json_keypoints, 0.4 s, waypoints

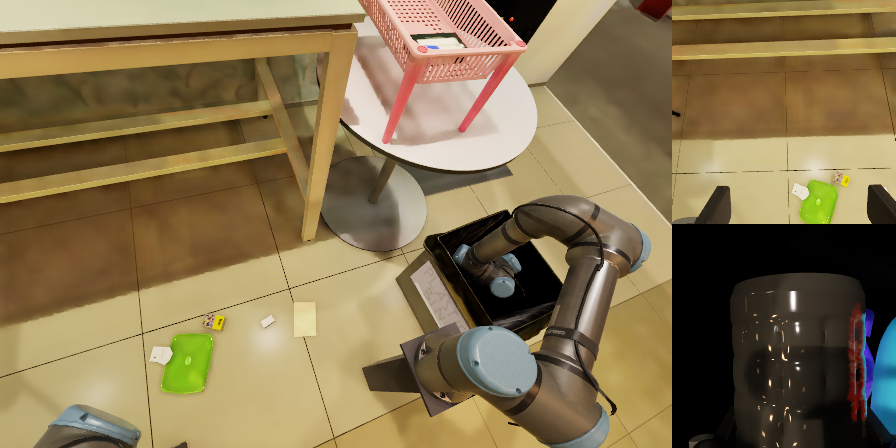R 208 -747 173, 7 56 -83, 30 -80 -52, 75. L 371 439 1053, 48 0 -88, -2 -100 -1, 88. Camera 86 -14 1394, 40 -29 -87, -34 -93 15
{"right": {"points": [199.4, -813.6, 272.3, 194.2, -708.5, 197.6, 222.4, -785.1, 148.6]}, "left": {"points": [312.9, 438.9, 1158.6, 369.6, 385.1, 1052.9, 371.4, 492.6, 1053.8]}}

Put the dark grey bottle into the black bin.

{"right": {"points": [200.0, -813.5, 267.2, 199.2, -720.2, 184.9, 218.6, -773.0, 151.1]}, "left": {"points": [312.9, 438.9, 1158.6, 369.6, 385.1, 1052.9, 371.4, 492.7, 1053.8]}}
